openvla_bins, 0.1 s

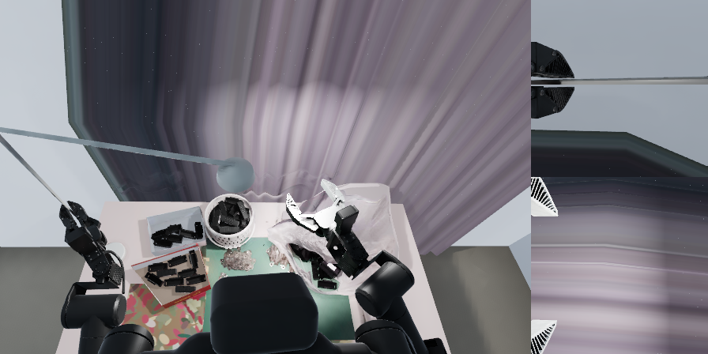R 108 18 880, -45 -72 52, 89 -35 29, 108. L -563 87 888, -65 -66 37, 76 -52 39, 12. Camera 1131, 5 -58 -81

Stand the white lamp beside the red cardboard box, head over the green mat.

128 128 128 128 128 128 255 128 128 128 128 127 128 0
